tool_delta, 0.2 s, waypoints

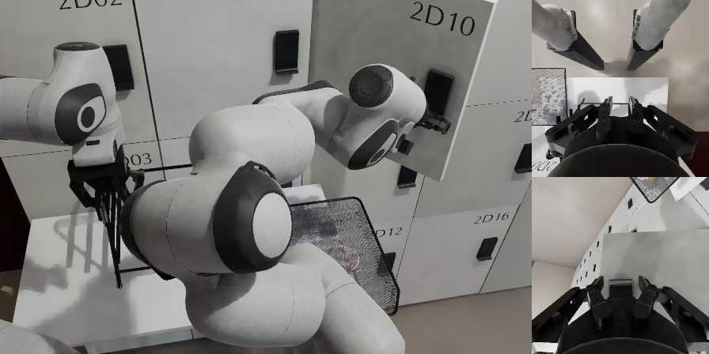R 326 665 896, 50 63 59, -76 -1 65, 68. L -287 744 703, 2 99 -16, -98 0 -18, 36. Camera 1063, 0 68 73, 100 0 0

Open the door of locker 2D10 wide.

R527454475481482458486 L500501500500502500501
